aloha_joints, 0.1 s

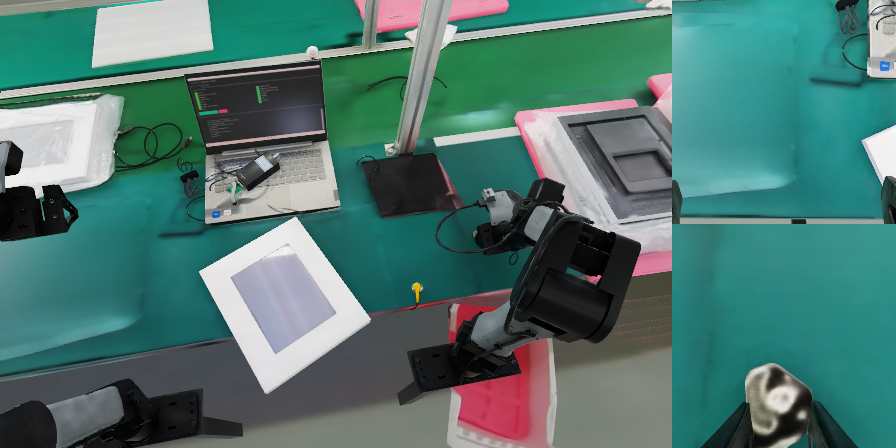R joints -38 87 38 -23 -17 -40, 254 -445 17, 41 5 -91, 9 -100 -1, 28. L joints 13 76 98 -83 6 10, 272 359 315, 48 2 -87, 3 -100 0, 98. Camera -91 -36 817, 48 -8 -87, -17 -99 0
[0.233, 1.322, 1.702, -1.453, 0.098, 0.182, 1.00, -0.657, 1.515, 0.656, -0.399, -0.289, -0.692, 0.29]

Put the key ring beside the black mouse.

[0.233, 1.322, 1.702, -1.453, 0.098, 0.182, 1.00, -0.656, 1.514, 0.653, -0.383, -0.298, -0.693, 0.18]
